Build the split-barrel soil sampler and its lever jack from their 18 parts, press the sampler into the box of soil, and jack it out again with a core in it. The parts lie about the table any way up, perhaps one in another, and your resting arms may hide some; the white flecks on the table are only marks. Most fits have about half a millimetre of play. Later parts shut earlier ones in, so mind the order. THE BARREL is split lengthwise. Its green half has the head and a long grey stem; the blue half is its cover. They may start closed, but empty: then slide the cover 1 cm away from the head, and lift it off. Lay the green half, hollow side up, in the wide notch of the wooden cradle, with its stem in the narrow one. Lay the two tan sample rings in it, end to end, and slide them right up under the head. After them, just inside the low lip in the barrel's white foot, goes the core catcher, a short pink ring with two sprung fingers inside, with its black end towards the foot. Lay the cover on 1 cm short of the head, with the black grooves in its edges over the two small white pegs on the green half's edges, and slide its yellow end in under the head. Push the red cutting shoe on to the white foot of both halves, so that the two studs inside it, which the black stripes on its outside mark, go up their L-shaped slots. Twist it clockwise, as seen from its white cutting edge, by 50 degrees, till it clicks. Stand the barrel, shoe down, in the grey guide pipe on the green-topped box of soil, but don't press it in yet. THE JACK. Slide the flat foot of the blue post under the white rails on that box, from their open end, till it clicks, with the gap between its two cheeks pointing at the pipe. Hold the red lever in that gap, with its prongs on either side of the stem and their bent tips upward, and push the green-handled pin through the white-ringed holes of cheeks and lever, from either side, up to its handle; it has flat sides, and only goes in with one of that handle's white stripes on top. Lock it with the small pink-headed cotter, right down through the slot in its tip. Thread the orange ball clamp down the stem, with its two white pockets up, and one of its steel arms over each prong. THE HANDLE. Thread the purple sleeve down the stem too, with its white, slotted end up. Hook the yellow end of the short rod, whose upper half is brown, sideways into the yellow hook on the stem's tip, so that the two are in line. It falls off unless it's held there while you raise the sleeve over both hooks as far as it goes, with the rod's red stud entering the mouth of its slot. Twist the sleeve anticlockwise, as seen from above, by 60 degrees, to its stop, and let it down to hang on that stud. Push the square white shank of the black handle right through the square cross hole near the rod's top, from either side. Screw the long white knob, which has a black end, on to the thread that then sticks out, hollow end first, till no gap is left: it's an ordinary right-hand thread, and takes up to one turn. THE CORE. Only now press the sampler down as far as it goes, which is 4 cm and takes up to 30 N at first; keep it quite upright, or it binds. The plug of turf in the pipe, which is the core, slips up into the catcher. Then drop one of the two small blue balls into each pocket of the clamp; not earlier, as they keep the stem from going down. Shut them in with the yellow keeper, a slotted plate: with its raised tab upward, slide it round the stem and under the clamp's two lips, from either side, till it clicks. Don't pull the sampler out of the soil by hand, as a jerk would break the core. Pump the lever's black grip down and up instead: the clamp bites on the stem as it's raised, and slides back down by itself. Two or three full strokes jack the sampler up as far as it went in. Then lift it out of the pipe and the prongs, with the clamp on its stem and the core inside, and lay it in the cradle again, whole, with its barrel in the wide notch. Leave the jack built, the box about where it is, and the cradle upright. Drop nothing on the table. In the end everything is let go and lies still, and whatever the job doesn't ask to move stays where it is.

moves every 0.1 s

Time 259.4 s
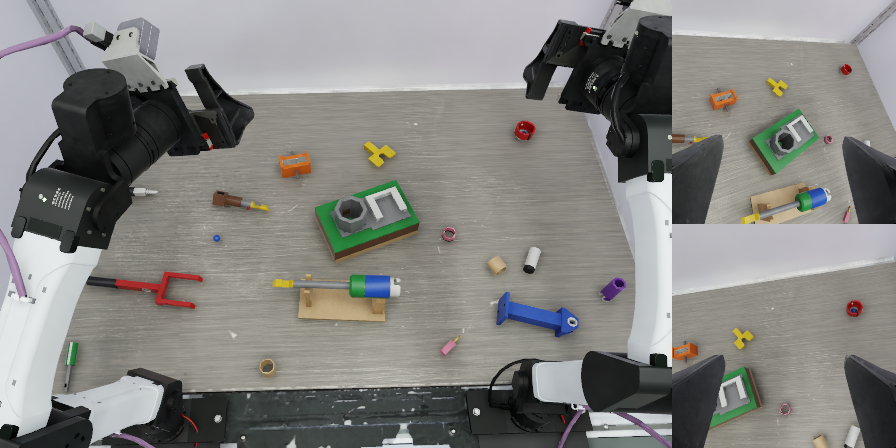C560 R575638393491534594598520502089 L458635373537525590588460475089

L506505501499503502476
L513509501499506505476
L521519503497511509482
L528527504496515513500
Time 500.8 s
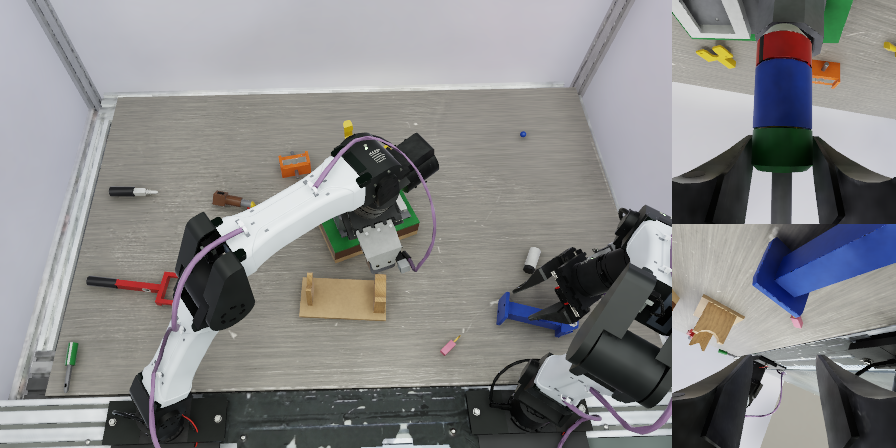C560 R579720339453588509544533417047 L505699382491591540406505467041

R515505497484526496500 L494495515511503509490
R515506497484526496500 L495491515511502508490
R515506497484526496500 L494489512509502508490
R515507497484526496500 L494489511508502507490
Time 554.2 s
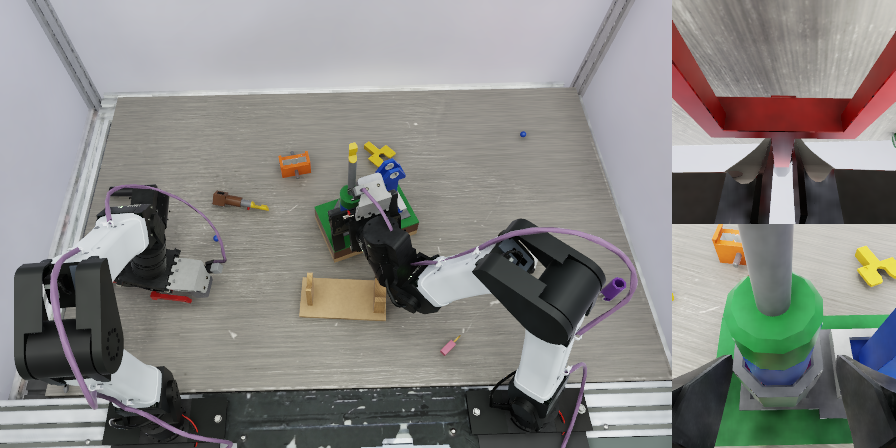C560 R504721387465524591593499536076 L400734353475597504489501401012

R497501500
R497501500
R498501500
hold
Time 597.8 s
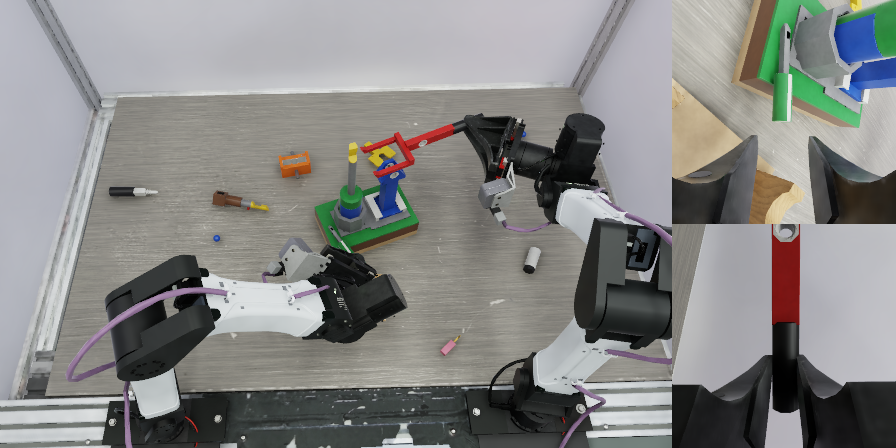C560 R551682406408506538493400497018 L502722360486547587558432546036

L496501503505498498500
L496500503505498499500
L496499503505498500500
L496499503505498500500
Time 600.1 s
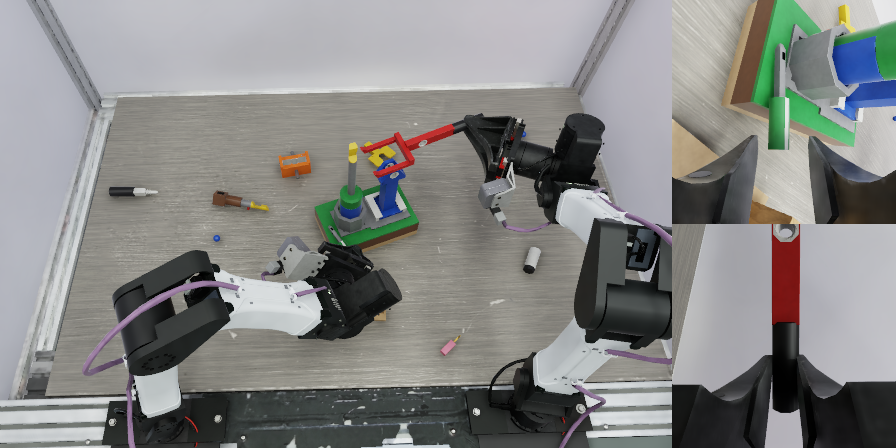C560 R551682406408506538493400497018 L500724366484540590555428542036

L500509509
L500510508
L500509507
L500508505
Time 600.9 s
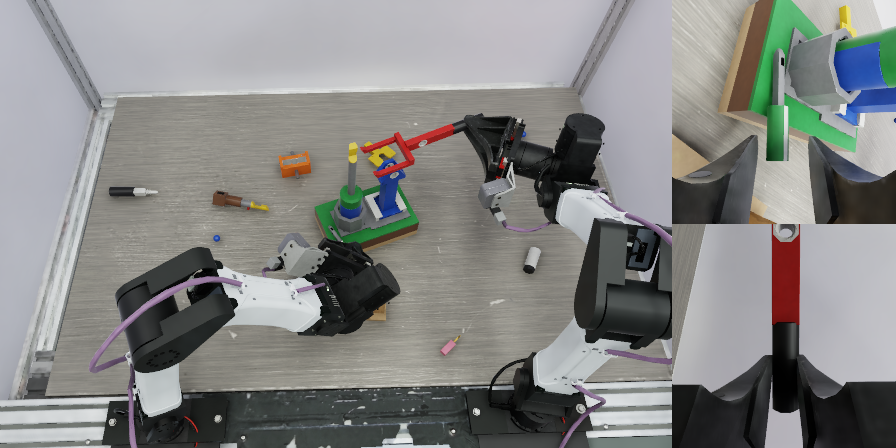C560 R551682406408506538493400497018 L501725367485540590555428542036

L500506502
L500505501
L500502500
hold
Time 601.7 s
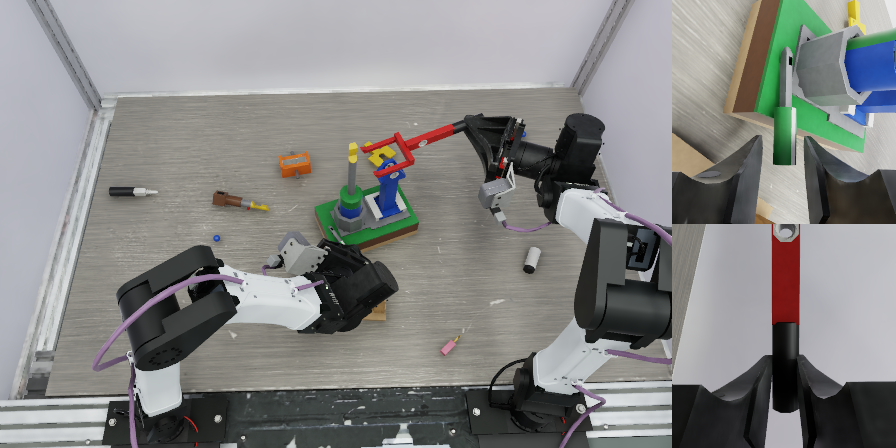C560 R551682406408506538493400497018 L500727368485543589556429543023

L500499500501499500479
L500499500501500500493
L500499500501500500493
L500499500501500500493
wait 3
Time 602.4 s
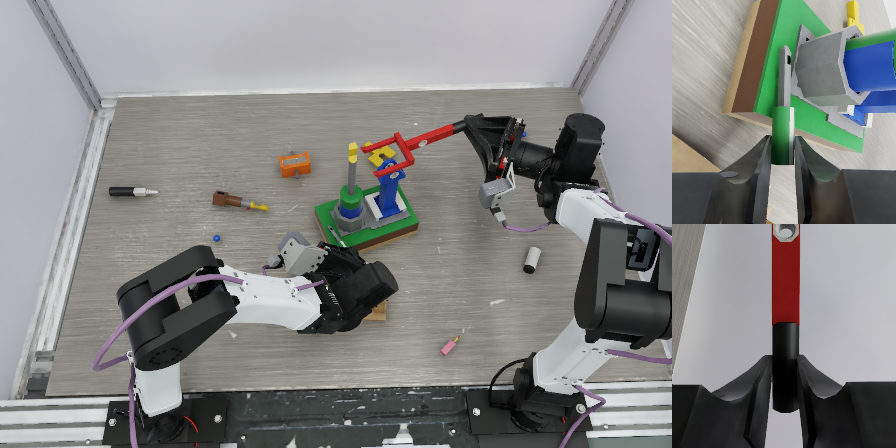C560 R551682406408506538493400497018 L500727368486543589556429543016

hold
L503492500
L507485501502500499490
L506479501
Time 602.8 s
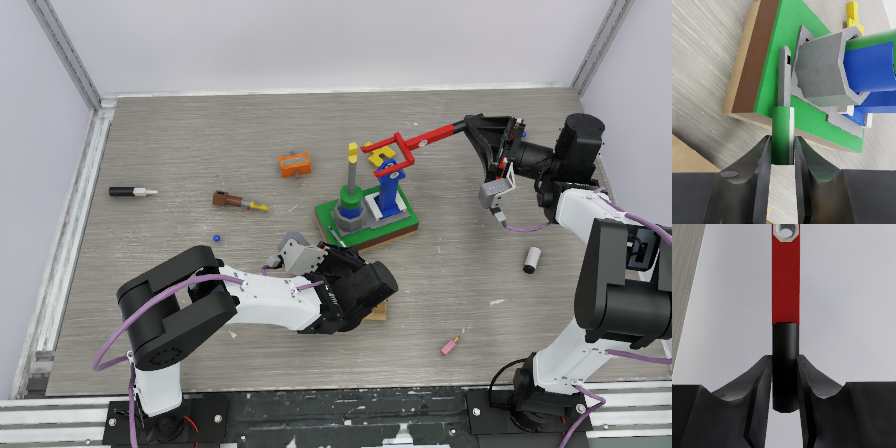C560 R551682406408506538493400497018 L500727368485542589556429543016

L506473501
L505467501
L503462501
L503456501502500497490
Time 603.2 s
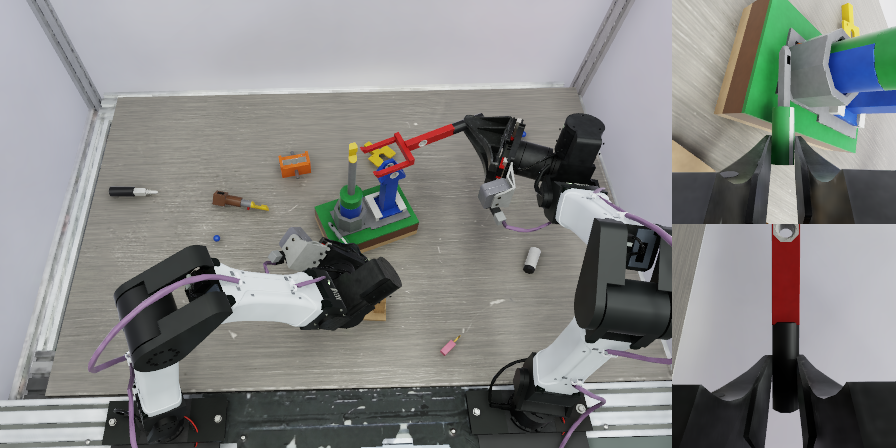C560 R551682406408506538493400497018 L501723368485543589556430543016

L502452501502500497490
L503448499502500498490
L504445497
L506443492502502500490
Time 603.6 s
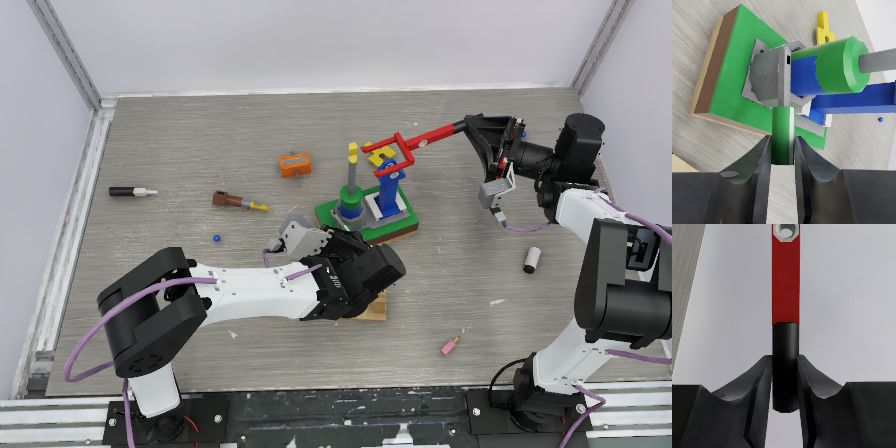C560 R551682406408506538493400497018 L502712369485542590555428542016

L508443486502504500490
L514451476502507500490
L520460470502510501490
L528468472502510501490
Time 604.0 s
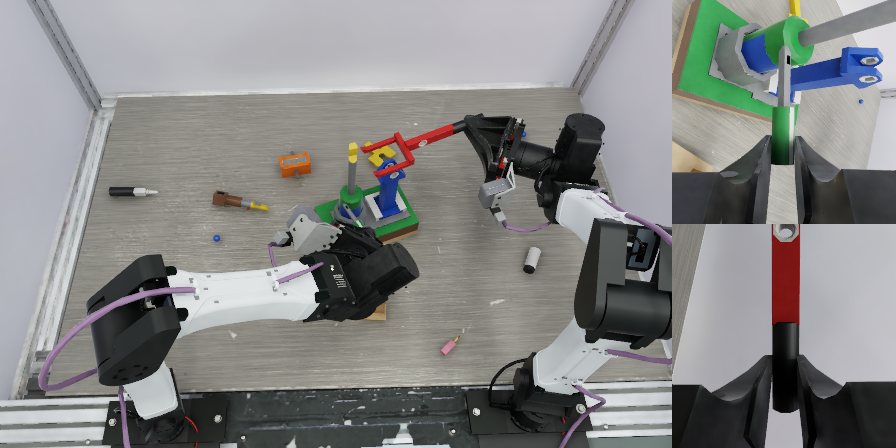C560 R551682406408506538493400497018 L508702363492540591559428537016

L533473476502510502490
L538474488502508501490
L541480497502506501490
R500497501501500499490 L541489508501505503490
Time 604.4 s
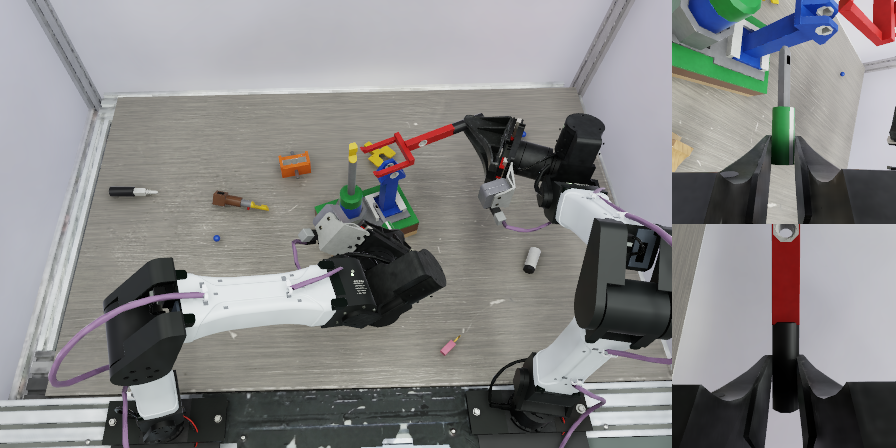C560 R551682406408506538493400497018 L520696361499539592561427531016

R500493503502500499490 L539492514500504503490
R498492502501501499490 L533492520500504502490
R496489501501502499490 L529493522500504501490
R487495498 L514497523
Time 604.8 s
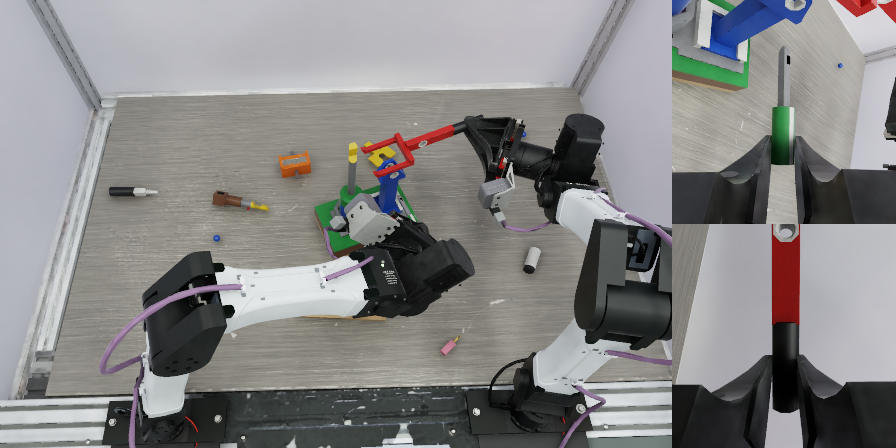C560 R551682406408507539492400499018 L530697365500538593565430529016

R480500496 L506498522499502500490
R476507494 L502497516
R479512493 L503496510499502498490
R485508495 L504497507499502498490
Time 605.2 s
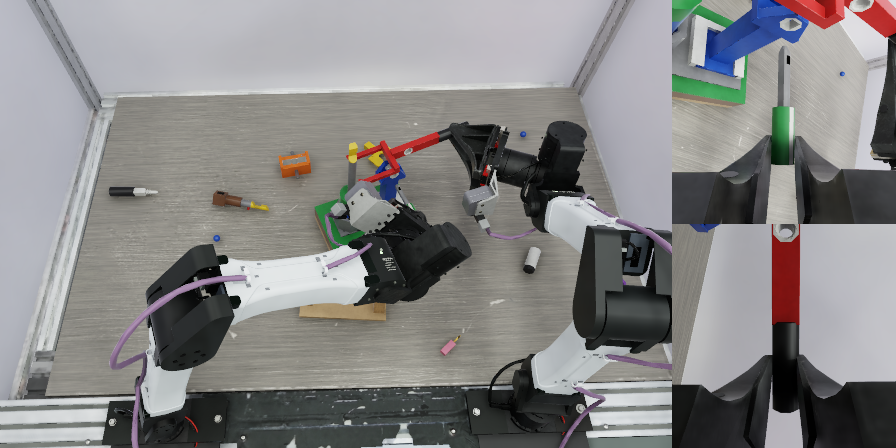C560 R544685404408508538491400499018 L529697370499538593566431529016

R488504497502501501490 L504498505499502498490
R489501497 L503498505499502498490
R490500497 L502499505499502498490
R492500497 L502500504499502498490
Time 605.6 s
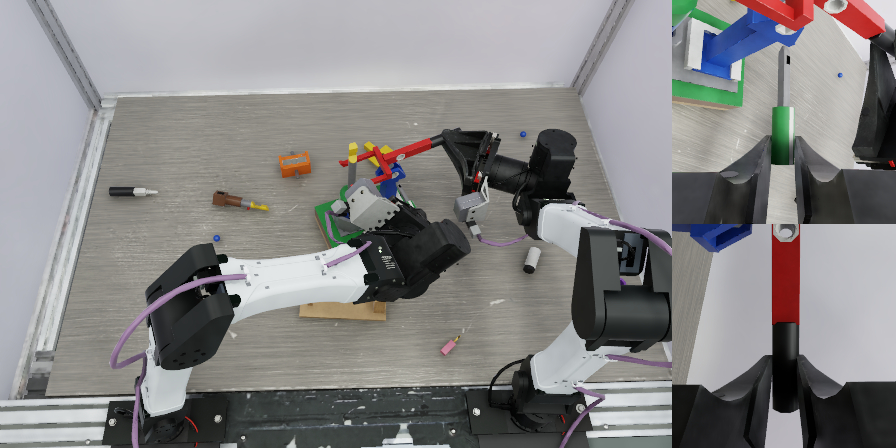C560 R541687402408507538492400499018 L529697371499537593566430528016

R492501498502499501490 L502500503498502498490
R492501497 L503498502498502498490
R492501498 L503497502498502497490
R493502498 L503497502499502497490
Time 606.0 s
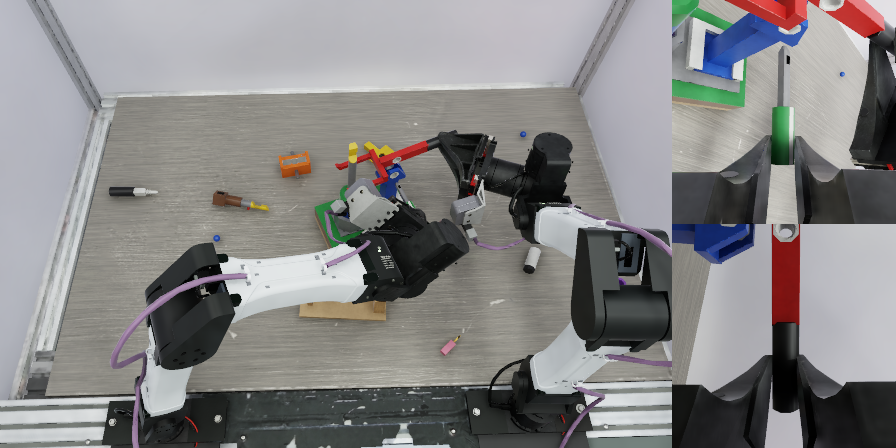C560 R540687401408507538492400498018 L529698372500538593566431528016

R495501500 L503496501
R497501501 L502496501
R498501501 L501497499
R498501501 L500497499
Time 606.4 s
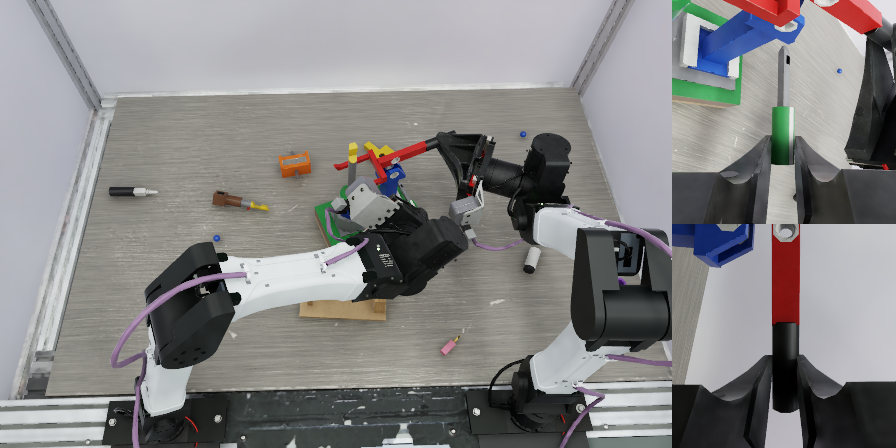C560 R539687401408506538492400497018 L530698372502538592565430528016

R498501501 L499497500
R498502501 L499497500
R498503501 L499496500
R499503501 L499496500
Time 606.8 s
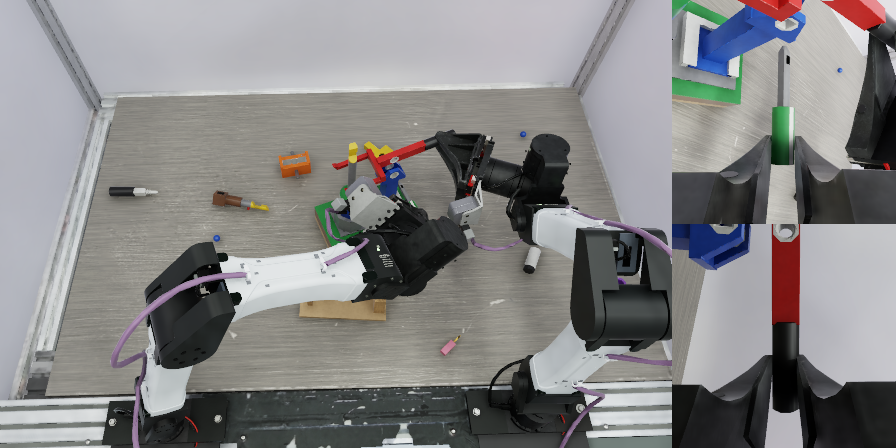C560 R539687401407506538492400496018 L530698372502538592565430528016

R500504501 L499496500
R500502500 L499497500
L499496500
L499497500
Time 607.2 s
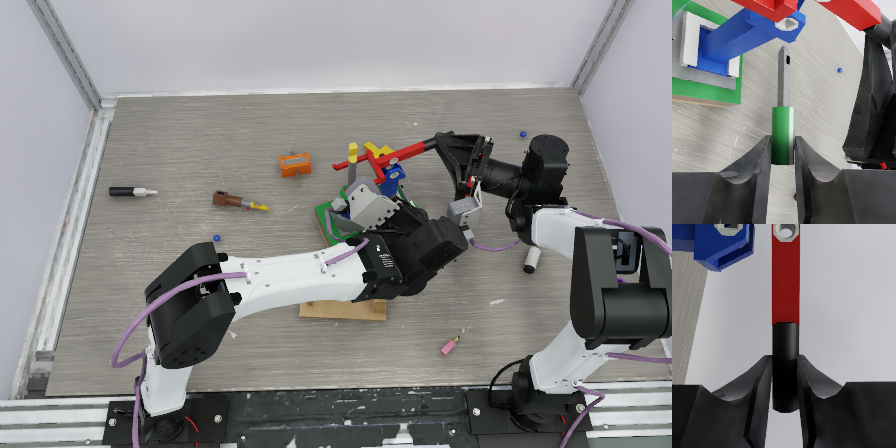C560 R539687401407506537493400497018 L530698372502538592565430528016

L499497500
L499497500
R501502500 L499496501
R501504501498501499490 L499496503500499500490
R501506501 L498497504
R501508501 L497498505500498500490
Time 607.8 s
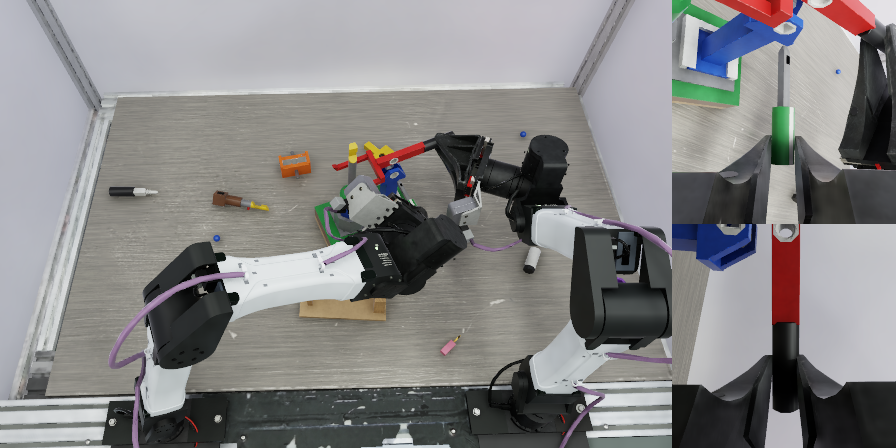C560 R539688401408506538492400498018 L529697372502538592565429528016

R501509500 L498498505
R500510500 L498498504
R500509500 L499498503
R500506500 L500498502
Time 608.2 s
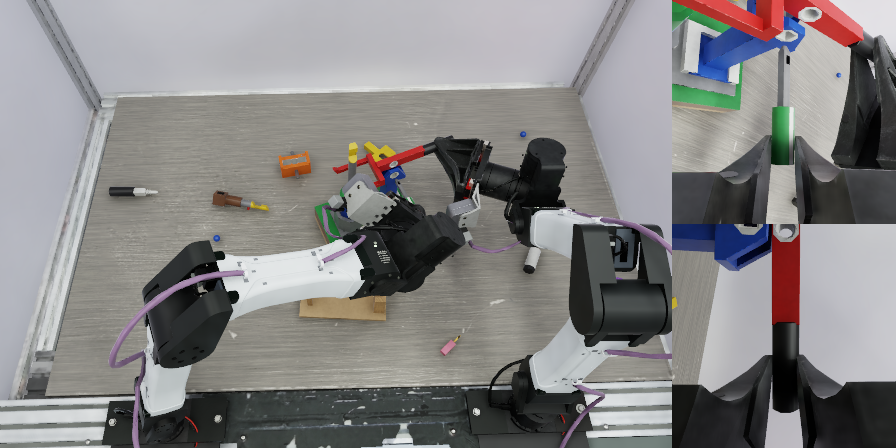C560 R539691401408508539492400501018 L529697373501538592565429529016

R500504500 L501498501
R500503500 L501498501
R500502500 L501498501
R500501500 L501498501
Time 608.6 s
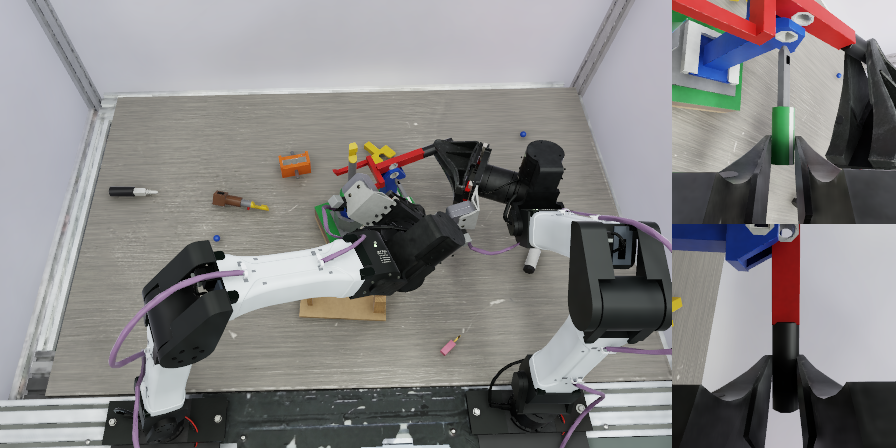C560 R539693401408508539492400501018 L529697373501538592565429529016

R500500500503500499490 L501498501
hold
hold
L499502500
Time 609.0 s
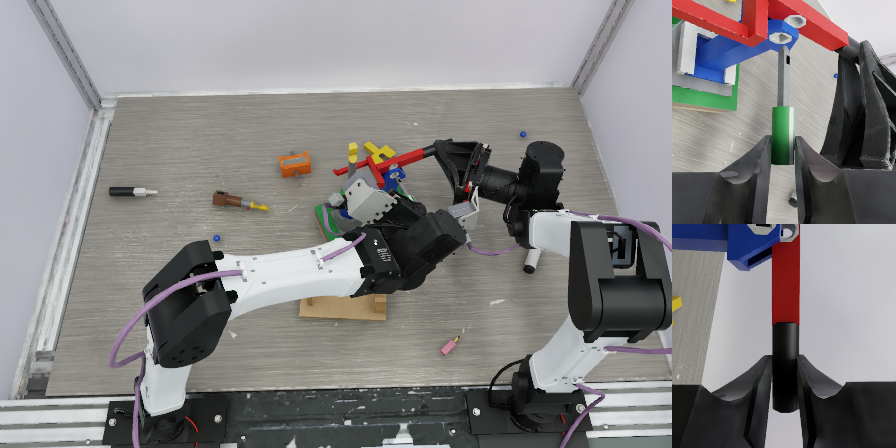C560 R539693401408508539492400501018 L529696374501538592564429529016

L500503500
L500502501
L500502501
L500502501
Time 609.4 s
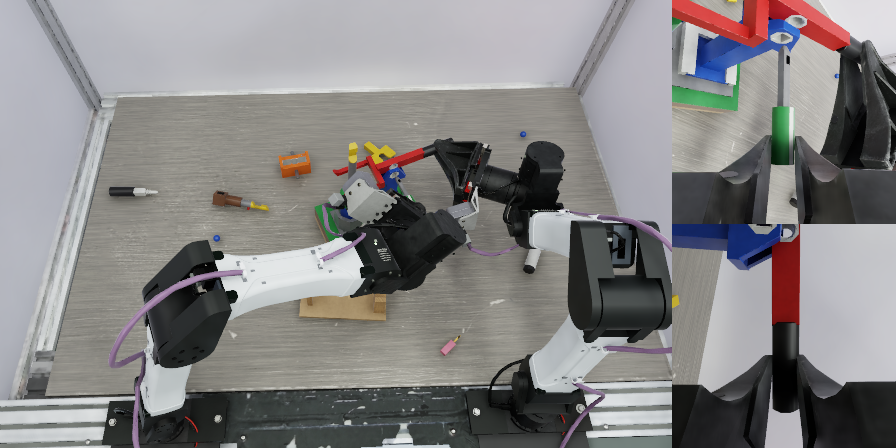C560 R539693401408507539492400499018 L529696374501538592565429529016

hold
hold
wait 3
R499501500
R499503500 L500501502
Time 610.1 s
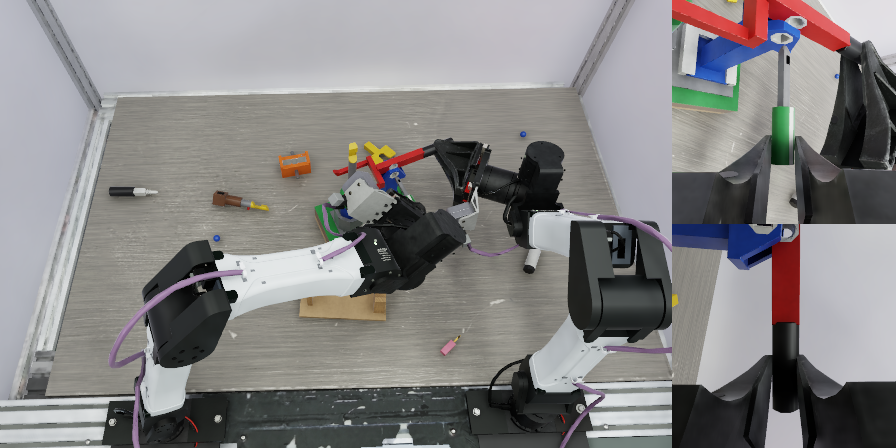C560 R539693401408507539491400498018 L529696374501538592565429529016

R499504499 L500502503
R499505499 L500502503500499500490
R500504500 L500502503
R499504500 L501503502
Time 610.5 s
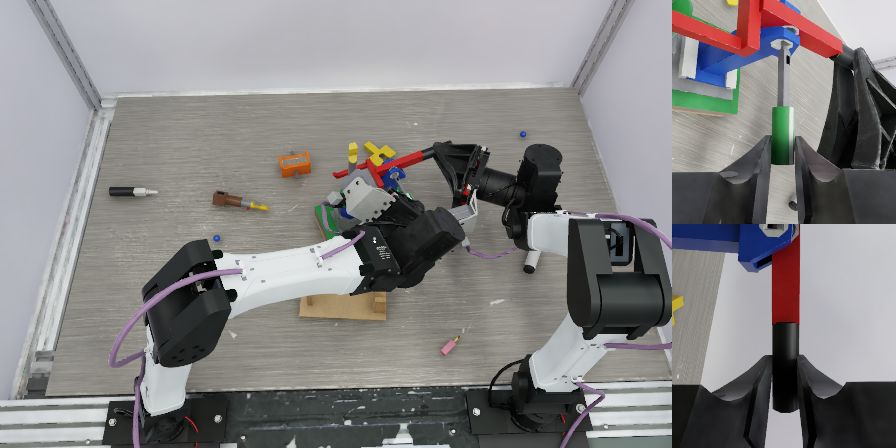C560 R539694401408508539491400499018 L528696374500538592564429529016

R500504500500499500490 L501504501
R499504500 L501504501
R500502500 L501504501
R500501500 L501504501
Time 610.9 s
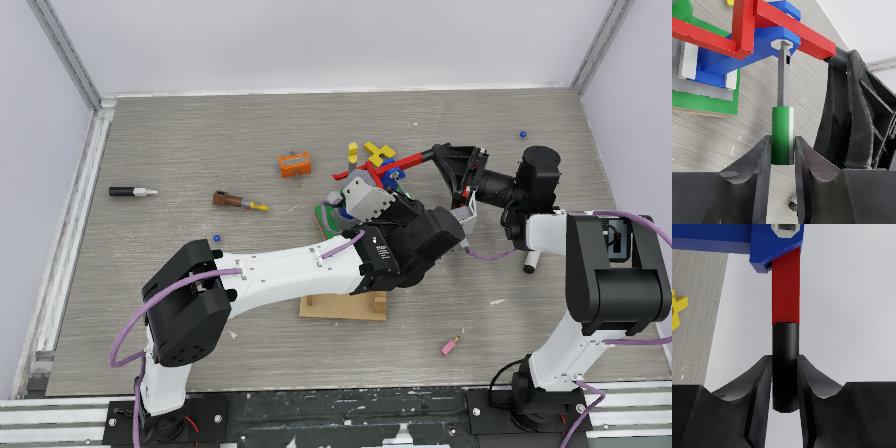C560 R539696401408508539491400500018 L528696375500538592564429529016

L501504500
L501503500
L501502500
hold
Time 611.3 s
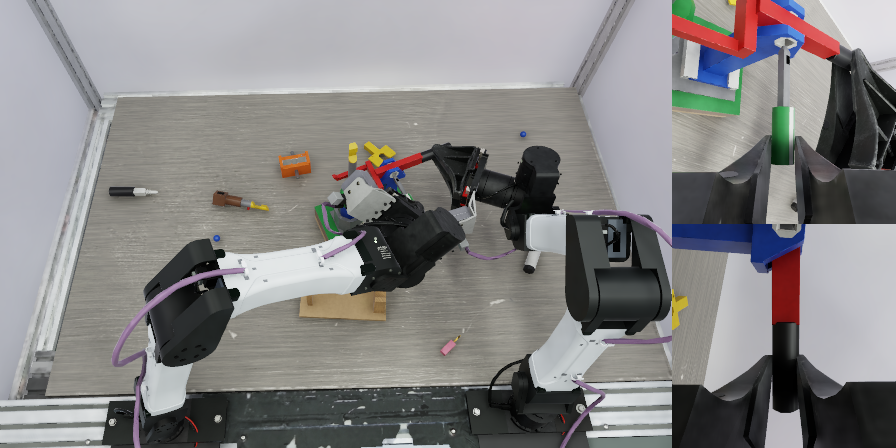C560 R539696401408508539491400499018 L528697375500538592565430529016

hold
hold
L500500501
L500500502
L499501503
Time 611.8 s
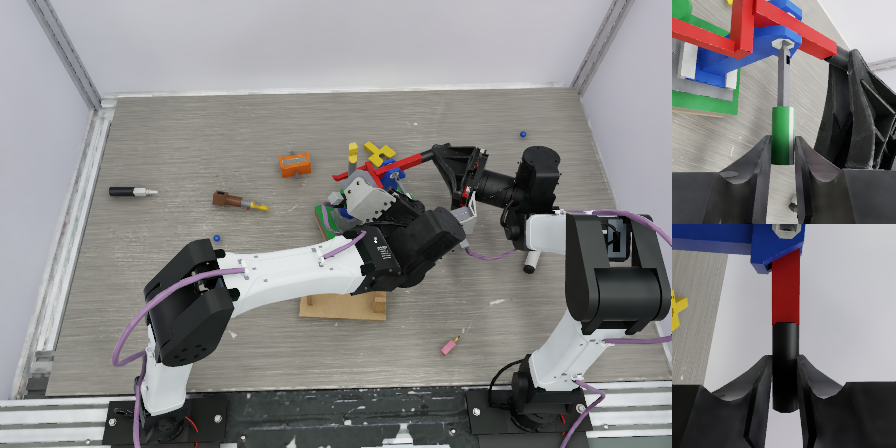C560 R539696401408508538491400499018 L528697375500538592564429529016

L498501504500501501490
L498502504
L497503504500502502490
L497503505500502503490
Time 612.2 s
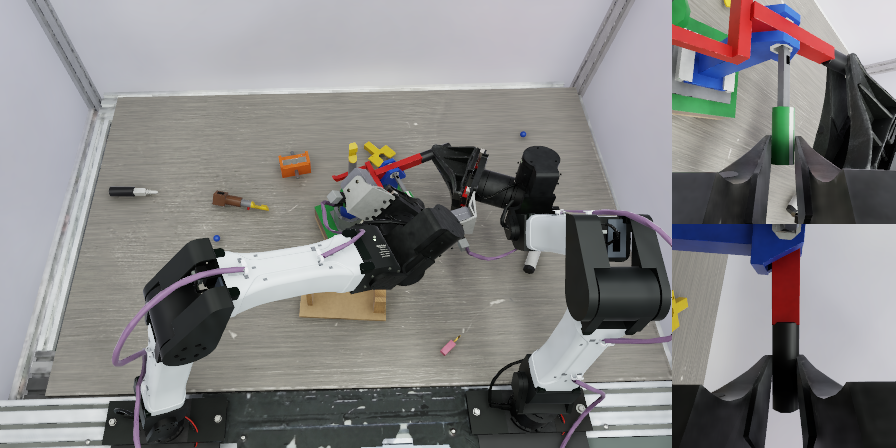C560 R539696401408508538491400499018 L528696376500538593563428529016

L496503507500502502490
L496502507500502502490
L496501508
L496500508
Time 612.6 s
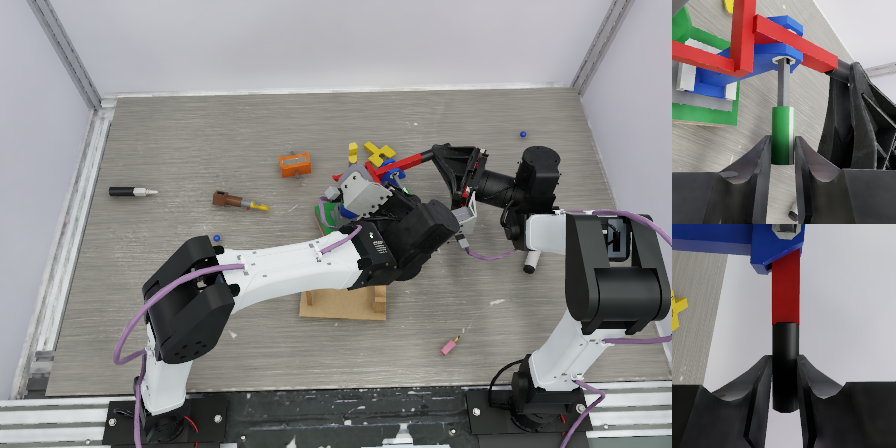C560 R539696401408508538491400499018 L527697378499538593564429529016

L497500506
L498500505
L497500505
L498500503
